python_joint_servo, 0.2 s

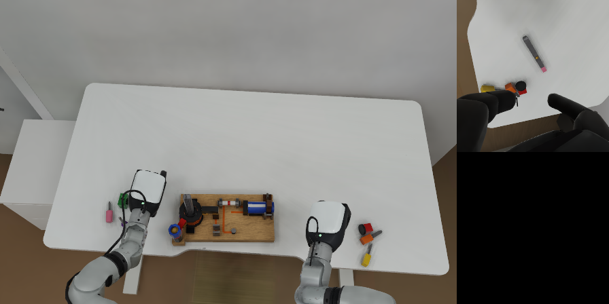R joints -40 -80 89 -51 -26 90 1, 311 -292 171, 31 -40 -87, 95 8 30, 35, tips -10 86 193, -12 138 196, -17 98 120, -37 101 116, -58 103 121. L joints -51 58 -93 11 9 31 25, 449 177 73, 53 1 -85, 81 -29 50, 55, tips -6 68 202, -4 139 207, 5 92 124, 26 97 121, 46 101 126. Camera -3 -30 1193, 45 0 -89, 0 -100 0
right.servo_j([-0.705, -1.397, 1.558, -0.887, -0.447, 1.574, 0.022])
right.gripper.move(0.035)
right.move_thumb(-0.010, 0.086, 0.193)
right.move_index(-0.012, 0.138, 0.196)
right.move_middle(-0.017, 0.098, 0.120)
right.move_ring(-0.037, 0.101, 0.116)
right.move_little(-0.058, 0.103, 0.121)
left.servo_j([-0.898, 1.018, -1.629, 0.189, 0.156, 0.540, 0.436])
left.gripper.move(0.055)
left.move_thumb(-0.006, 0.068, 0.202)
left.move_index(-0.004, 0.139, 0.207)
left.move_middle(0.005, 0.092, 0.124)
left.move_ring(0.026, 0.097, 0.121)
left.move_little(0.046, 0.101, 0.126)

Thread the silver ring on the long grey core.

right.gripper.move(0.040)
right.move_thumb(-0.011, 0.086, 0.193)
left.servo_j([-0.889, 0.975, -1.648, 0.262, 0.184, 0.550, 0.457])
left.gripper.move(0.063)
left.move_thumb(-0.006, 0.069, 0.202)
left.move_index(-0.004, 0.138, 0.207)
